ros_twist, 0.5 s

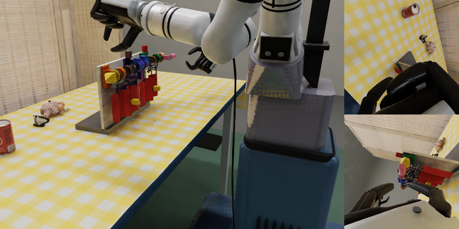R 353 -242 182, 66 72 19, 26 1 -97, 26, tips -7 75 133, -5 124 139, -14 89 85, -32 88 81, -51 93 79. L 346 302 301, 57 -16 -81, 71 -41 58, 27, tips 13 70 134, 16 121 140, 20 86 84, 37 87 77, 55 94 72. Camera -49 878 391, 36 -86 -35, -92 -39 0

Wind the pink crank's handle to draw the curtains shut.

finished: true
